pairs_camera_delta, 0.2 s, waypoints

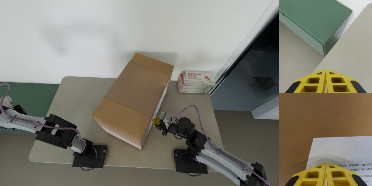R 84 159 771, -86 -25 44, 46 -76 46, 0. L -642 105 726, -39 -6 92, 80 -52 31, 0. Camera 938, 1 -53 -85

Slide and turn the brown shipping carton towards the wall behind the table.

R: position x=-38 y=-2 z=-32 rotation rx=+1.7 ry=-6.4 rz=+3.2 | L: position x=+0 y=+0 z=+0
